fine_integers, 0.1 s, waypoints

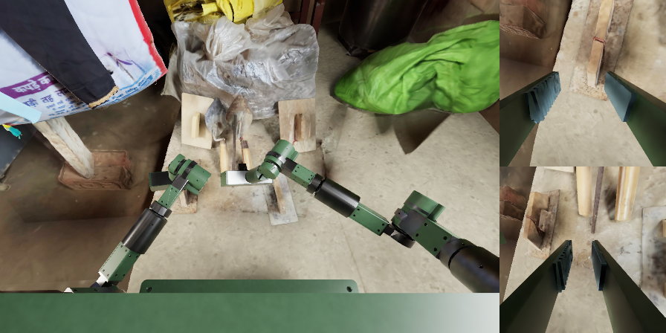R 600 48 143, 41 35 -85, 21 -94 -28, 24. L 582 263 137, 30 29 -91, 28 -94 -21, 55. Base. Camera 142 -1 875, 58 0 -81, 0 -100 0
59965,4783,14315,-27311,-2091,-6425,2405,58195,26335,13740,-28192,-3509,-4950,5479,0,0,0

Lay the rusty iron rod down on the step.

59987,4789,14351,-27290,-2085,-6519,2383,58184,26276,13715,-28282,-3506,-4997,5442,948,219,-26
